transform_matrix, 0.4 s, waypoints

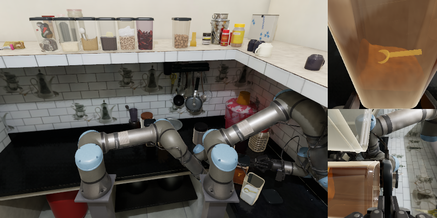R 258 -607 192, 37 93 -10, 4 9 100, 12. L 290 -519 28, -32 -80 -51, -93 37 0, 82. Camera -644 -30 1058, 88 0 -47, 0 -100 0
right matrix: -0.930 0.035 0.366 0.258 0.368 0.092 0.925 -0.607 -0.001 0.995 -0.098 0.192; gripper: 0.012
left matrix: -0.187 -0.930 -0.317 0.290 -0.475 0.368 -0.799 -0.519 0.860 0.001 -0.511 0.028; gripper: 0.082

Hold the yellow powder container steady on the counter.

right matrix: -0.890 0.156 0.429 0.206 0.456 0.288 0.842 -0.705 0.008 0.945 -0.327 0.222; gripper: 0.000
left matrix: -0.186 -0.930 -0.317 0.290 -0.476 0.367 -0.799 -0.519 0.860 0.002 -0.511 0.028; gripper: 0.073
